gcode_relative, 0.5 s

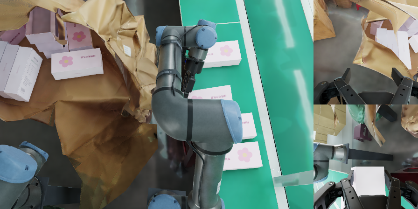R 470 -346 114, -79 22 -58, 61 10 -79, 64. L 372 540 426, 48 3 -87, 3 -100 -2, 87. Camera 55 -333 1228, 31 9 -95, 10 -99 -6

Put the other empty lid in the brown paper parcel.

T1 G91 G1 X-6.8 Y8.2 Z39.0 A0.4 B-6.5 C11.6 S24.1
